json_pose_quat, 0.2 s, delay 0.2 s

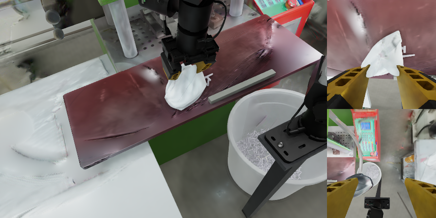R 272 -241 389, 49 2 -87, 1 -100 -1, 94. L 237 367 128, 14 7 -99, -7 -99 -9, 48. Camera -112 535 520, 57 -16 -81, -41 -90 -11
{"right": {"position": [0.272, -0.241, 0.389], "rotation": [0.007, -0.968, -0.005, -0.252], "gripper": 0.094}, "left": {"position": [0.237, 0.367, 0.128], "rotation": [0.040, -0.996, 0.039, -0.071], "gripper": 0.048}}

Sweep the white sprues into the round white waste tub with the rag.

{"right": {"rotation": [0.007, -0.968, -0.006, -0.253]}, "left": {"position": [0.237, 0.272, 0.122], "rotation": [0.021, -0.996, 0.071, -0.058], "gripper": 0.007}}
